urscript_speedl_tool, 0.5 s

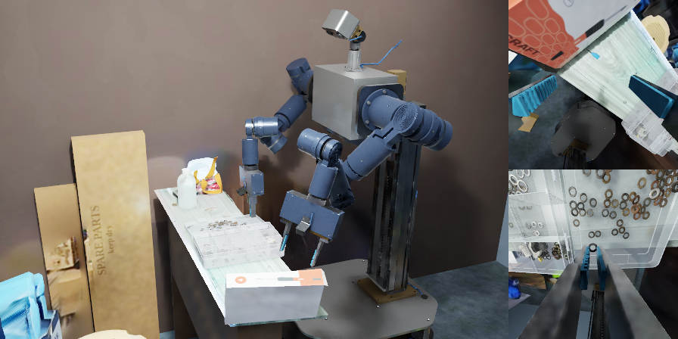R -6 788 1710, 4 99 -14, -27 15 95, 9. L 122 728 1310, -28 95 -9, -84 -20 50, 92. Camera 860, 0 34 94, 100 0 0

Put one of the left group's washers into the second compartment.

speedl(in_tool([0.045, -0.102, 0.009, 0.07, 0.23, -0.06]), a=5) # right
rq_move(240) # right
speedl(in_tool([0.000, 0.000, 0.000, 0.00, 0.00, 0.00]), a=5) # left
rq_move(1) # left
